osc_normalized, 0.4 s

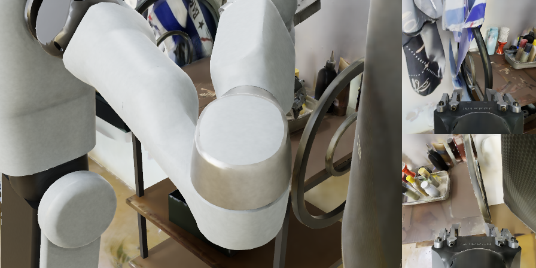R 365 -252 553, 50 22 -84, -4 -96 -27, 49. L 296 424 521, 83 -22 -51, -24 -97 4, 49. Camera -340 -889 1056, 53 67 -52, 78 -62 0

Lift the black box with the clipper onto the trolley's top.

[-0.101, -0.049, -0.073, 0.147, 0.030, -0.084, 0.06, -0.008, -0.072, -0.114, -0.040, 0.007, 0.075, 0.05]
